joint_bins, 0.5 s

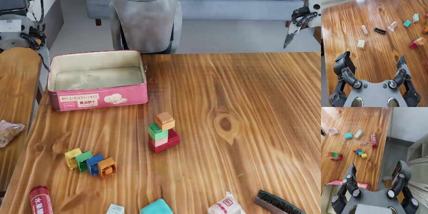R joints -86 -78 93 -121 -75 -6 63, 471 -241 187, 79 16 -60, 20 -98 0, 108. L joints 83 -84 -116 -117 62 -35 -69, 457 343 215, 78 -22 -59, -29 -96 -2, 121. Camera 992 -11 524, -78 6 -63, 6 100 1

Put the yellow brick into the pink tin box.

144 130 110 170 129 110 116 167 128 128 128 128 128 128 128 255
